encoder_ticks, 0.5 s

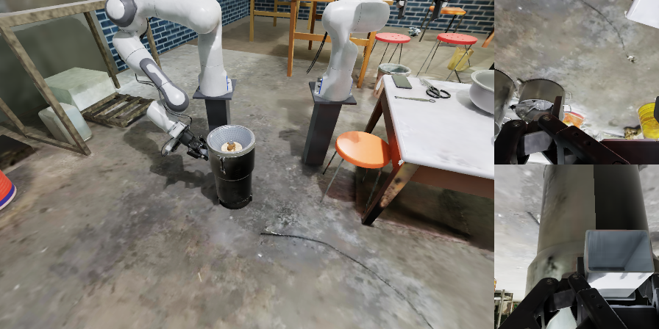R joints -90 78 27 -140 -25 169 -125, 282 -301 270, 15 74 -66, -98 20 0, 50. L joints 2 -63 9 -160 2 125 5, 345 364 864, 47 -2 -88, -2 100 -3, 87. Camera 1082 -33 984, -72 -7 -69, -9 100 0
1021,2936,2353,460,1759,3974,622,50,2076,1330,2145,223,2076,3474,2102,87

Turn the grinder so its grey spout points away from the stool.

1007,2938,2335,442,1773,3994,598,50,2076,1330,2145,223,2076,3474,2102,87
